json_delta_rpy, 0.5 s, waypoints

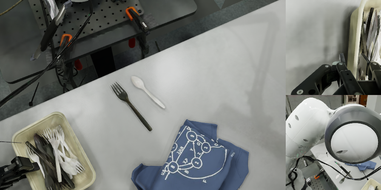R 444 -318 34, -6 49 -87, -14 86 50, 32. Camera 628 -82 808, -31 14 -94, 41 91 0

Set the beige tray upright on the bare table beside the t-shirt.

{"arm": {"position": {"x": 6.8, "y": 2.3, "z": -3.5}, "rotation": {"roll": -0.9, "pitch": 1.0, "yaw": -1.4}, "grip": 0.37}}
